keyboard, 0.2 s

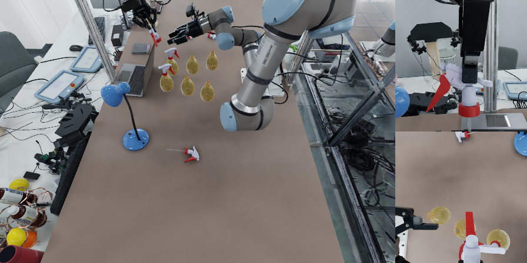R -225 587 1024, 37 92 -12, -93 38 -1, 17. L -147 629 1015, -93 37 -1, 2 8 100, 65. Camera 1009, -1 82 58, 100 1 0

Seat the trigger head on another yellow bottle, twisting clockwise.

R> x17 L> z22
